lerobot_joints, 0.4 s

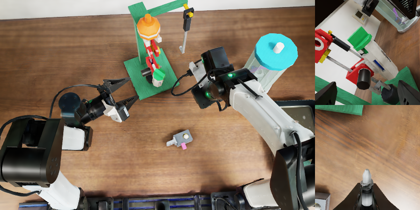R joints 16 89 61 -43 -2 -11, 330 -143 118, 31 13 -94, 47 -88 3, 12. L joints -5 103 24 77 57 54, 337 80 169, 48 -88 -2, -55 -29 -78, 65. Camera -1 5 890, 36 0 -93, -4 -100 -1
{"right_j1.pos": 16.3, "right_j2.pos": 89.4, "right_j3.pos": 61.2, "right_j4.pos": -42.8, "right_j5.pos": -2.1, "right_j6.pos": -10.7, "right_grip.pos": 12, "left_j1.pos": -4.9, "left_j2.pos": 102.6, "left_j3.pos": 23.6, "left_j4.pos": 77.2, "left_j5.pos": 57.2, "left_j6.pos": 54.4, "left_grip.pos": 69}

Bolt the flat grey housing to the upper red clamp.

{"right_j1.pos": 18.1, "right_j2.pos": 79.1, "right_j3.pos": 52.9, "right_j4.pos": -34.3, "right_j5.pos": -3.6, "right_j6.pos": 10.5, "right_grip.pos": 0, "left_j1.pos": -7.0, "left_j2.pos": 95.7, "left_j3.pos": 19.0, "left_j4.pos": 73.5, "left_j5.pos": 52.9, "left_j6.pos": 32.2, "left_grip.pos": 70}
